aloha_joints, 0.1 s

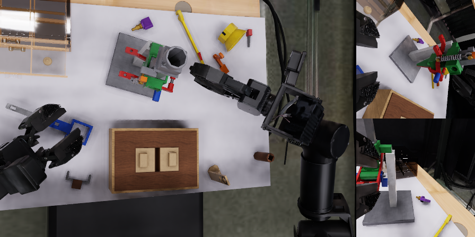R joints -3 -27 1 -118 -135 46 -54, 420 -58 196, 45 76 -46, -13 -46 -88, 27. L joints -2 110 -54 -136 47 -19 6, 311 210 147, 56 -64 -53, -81 -56 -17, 41. Camera 292 202 876, 4 -30 -95, -1 -95 30
[-0.042, 1.922, -0.943, -2.380, 0.815, -0.332, 0.108, 0.50, -0.061, -0.476, 0.019, -2.064, -2.359, 0.807, -0.937, 0.32]

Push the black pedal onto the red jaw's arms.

[-0.041, 2.025, -0.967, -2.338, 0.824, -0.381, -0.010, 0.51, -0.061, -0.476, 0.019, -2.064, -2.359, 0.807, -0.937, 0.32]
